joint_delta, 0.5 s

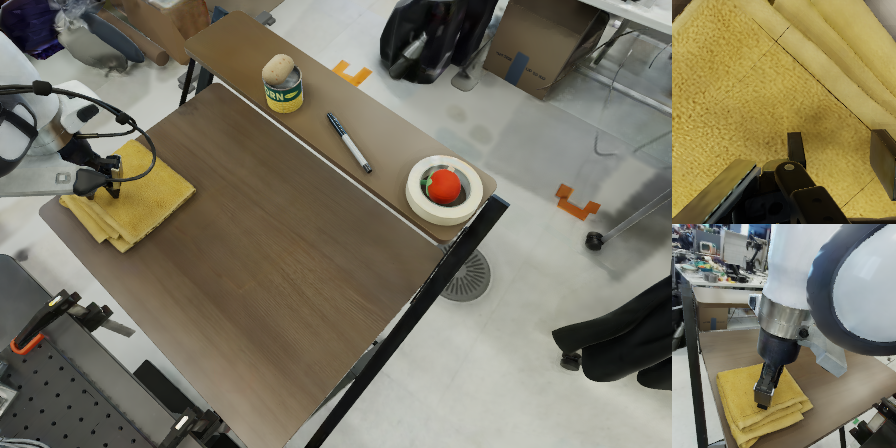R joints 30 45 2 -114 -4 159 -9, 496 312 37, 0 0 -100, -70 72 0, 41. Camera 460 -276 710, 35 29 -89, 65 -76 0

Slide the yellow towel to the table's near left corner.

R485372516454506419489532
